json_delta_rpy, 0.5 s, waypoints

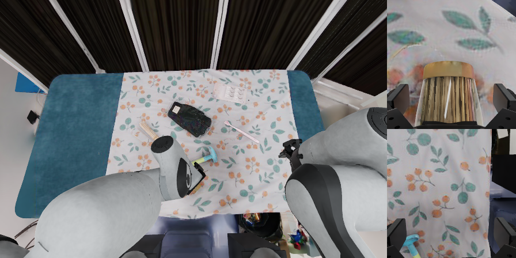R 321 -252 292, -5 1 -100, -100 1 5, 85. L 309 24 33, -28 -27 -92, -71 71 1, 82. Camera 242 34 859, 36 -2 -93, -2 -100 2

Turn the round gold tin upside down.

{"left": {"position": {"x": 2.6, "y": 0.0, "z": -1.6}, "rotation": {"roll": -15.4, "pitch": 14.3, "yaw": -1.8}, "grip": 0.97}}
